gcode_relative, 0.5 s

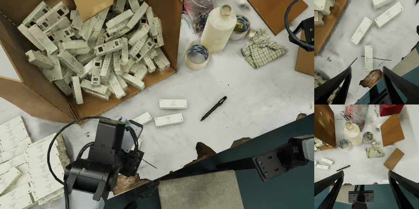R 269 -357 304, 47 -2 -88, -2 -100 1, 98. L 202 164 97, 23 -23 -95, -71 -70 -1, 71. Camera 100 106 754, 29 -12 -95, -37 -93 0

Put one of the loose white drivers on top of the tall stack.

T2 G91 G1 X0.2 Y-0.7 Z-17.1 A-0.1 B-0.1 C0.0 S69.9
